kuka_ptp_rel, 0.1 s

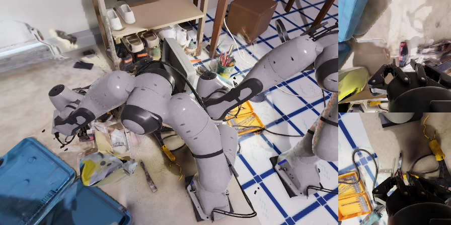R joints 44 14 10 -135 13 145 54, 267 186 84, -18 6 -98, 22 98 2, 28. L joints 57 36 -2 -98 1 132 144, 385 765 74, -1 -5 -100, 100 -2 -1, 58. Camera -261 474 1056, 57 -13 -81, -23 -97 0

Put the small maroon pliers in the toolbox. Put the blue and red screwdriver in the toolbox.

R: PTP_REL {A1 -0.15, A2 0.25, A3 0.26, A4 -0.36, A5 0.71, A6 0.60, A7 -0.40}
R: GRIP(28.3)
L: GRIP(57.8)
